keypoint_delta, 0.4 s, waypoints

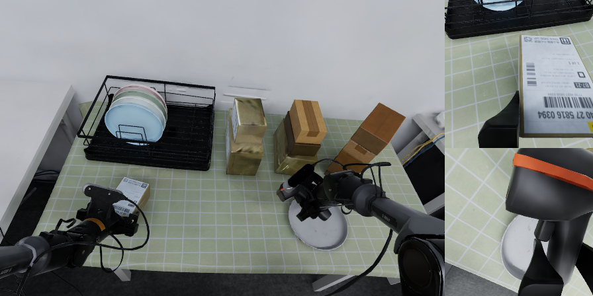R 321 658 332, 10 96 27, 74 -25 62, 40. L -195 679 291, 16 75 65, 97 0 -24, 76. Camera 765, 8 79 61, 99 -11 0

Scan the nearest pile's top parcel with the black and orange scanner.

R558525505515496479461524420 L441516509443477544518478508
